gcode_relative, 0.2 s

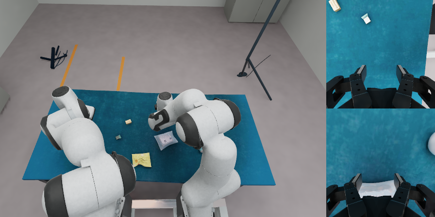R 439 -70 67, -2 -1 -100, 21 -98 1, 60. L 329 370 241, -1 0 -100, -100 5 1, 55. Camera -146 -26 1154, 56 -3 -83, -2 -100 3

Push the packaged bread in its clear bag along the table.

T1 G91 G1 X-0.4 Y-0.2 Z-0.5 A0.0 B0.0 C0.0 S60.2
T2 G91 G1 X0.0 Y0.0 Z0.0 A0.0 B0.0 C0.0 S55.0
